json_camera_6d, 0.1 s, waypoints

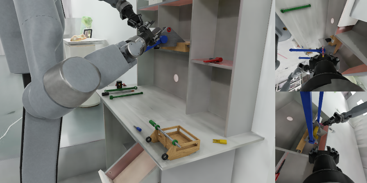R 88 -294 936, 45 -59 67, -60 -76 -26, 45. L 41 -322 1122, 56 76 -33, 83 -50 24, 9. Camera 410, 0 -96 -28
{"right": {"position": [0.088, -0.294, 0.936], "rotation": [-0.662, 0.281, 0.695, -0.596, -0.760, -0.260], "gripper": 0.045}, "left": {"position": [0.041, -0.322, 1.122], "rotation": [-0.016, 0.408, 0.913, 0.830, -0.504, 0.240], "gripper": 0.009}}

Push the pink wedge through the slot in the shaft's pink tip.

{"right": {"position": [0.088, -0.295, 0.937], "rotation": [-0.663, 0.280, 0.694, -0.593, -0.762, -0.259], "gripper": 0.045}, "left": {"position": [0.044, -0.317, 1.124], "rotation": [-0.019, 0.413, 0.911, 0.827, -0.505, 0.246], "gripper": 0.000}}
